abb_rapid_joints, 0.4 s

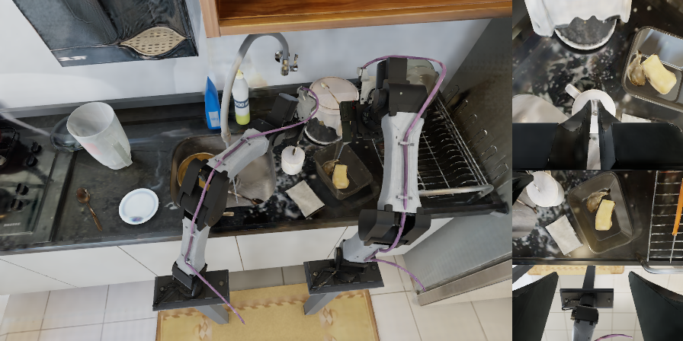R joints -12 86 110 -87 -6 -9, 277 -275 319, 47 1 -88, -1 -100 -2, 87. L joints -40 116 98 -20 9 4, 413 -146 176, 50 -62 -60, -76 -65 3, 7. Camera -196 34 983, 52 -3 -85, -9 -100 -2
T_ROB_R: MoveAbsJ [-11.9,85.9,110.3,-87.0,-6.2,-9.4], vmax, fine, tool0;
T_ROB_R: g_MoveTo 87.0;
T_ROB_L: MoveAbsJ [-40.1,116.0,98.2,-19.6,8.7,4.3], vmax, fine, tool0;
T_ROB_L: g_MoveTo 7.0;

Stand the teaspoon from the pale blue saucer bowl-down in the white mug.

T_ROB_L: MoveAbsJ [-40.1,114.9,98.6,-19.4,6.9,3.8], vmax, fine, tool0;
T_ROB_L: g_MoveTo 0.0;
